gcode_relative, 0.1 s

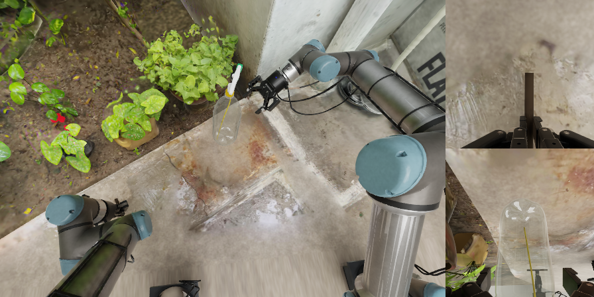R 708 11 198, -35 74 -57, -91 -42 1, 87. L 336 574 53, 0 0 -100, -42 91 0, 12. Camera 270 194 885, 35 -7 -94, -10 -99 4

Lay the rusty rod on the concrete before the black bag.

T1 G91 G1 X0.0 Y0.0 Z0.0 A0.0 B0.0 C0.0 S87.2
T2 G91 G1 X0.3 Y-0.4 Z-4.8 A0.0 B0.0 C0.0 S5.2
